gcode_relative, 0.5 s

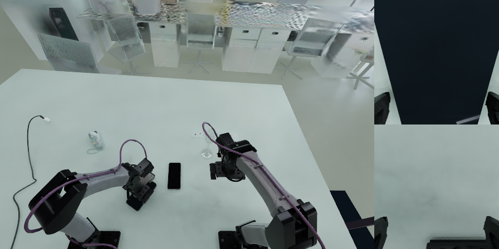R 227 -240 166, 3 0 -100, 0 -100 0, 89. L 197 160 17, -1 1 -100, -52 -85 0, 89. Camera -63 -58 882, 64 -2 -77, 0 -100 2

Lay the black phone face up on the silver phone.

T1 G91 G1 X0.0 Y0.0 Z0.0 A0.0 B0.0 C0.0 S89.6
T2 G91 G1 X-0.8 Y0.5 Z0.2 A0.0 B0.0 C0.0 S89.6
